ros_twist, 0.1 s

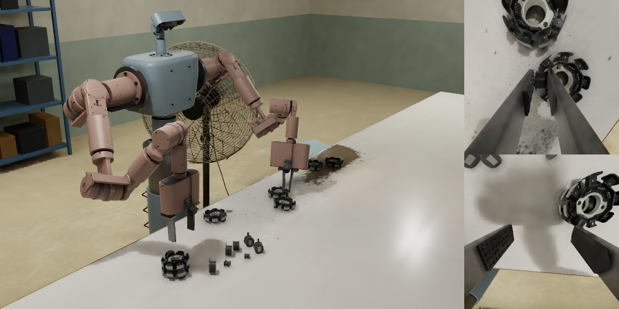R 428 -420 91, 1 -2 -100, 0 -100 2, 82. L 486 158 38, 8 -24 -97, -95 -31 0, 17. Camera 1332 -1479 851, -53 78 -34, 83 56 0

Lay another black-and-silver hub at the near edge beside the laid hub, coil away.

right_twist: {linear: {x: 0.000, y: 0.000, z: 0.000}, angular: {x: 0.00, y: 0.00, z: 0.00}}
right_gripper: {position: 0.082}
left_twist: {linear: {x: -0.003, y: 0.007, z: 0.047}, angular: {x: 0.00, y: 0.00, z: 0.00}}
left_gripper: {position: 0.000}
